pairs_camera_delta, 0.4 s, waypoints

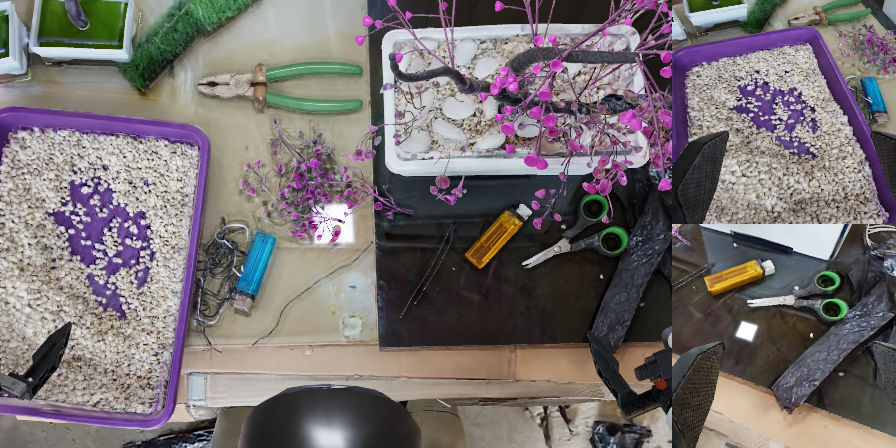R 283 95 790, -30 -63 72, 93 -35 8, 82. L -273 75 722, 35 -60 72, 92 37 -14, 82. Camera 892, 0 -20 -98

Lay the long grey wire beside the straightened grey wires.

R: position x=-29 y=-4 z=+10 rotation rx=-0.8 ry=-3.2 rz=-8.1 grip=-11
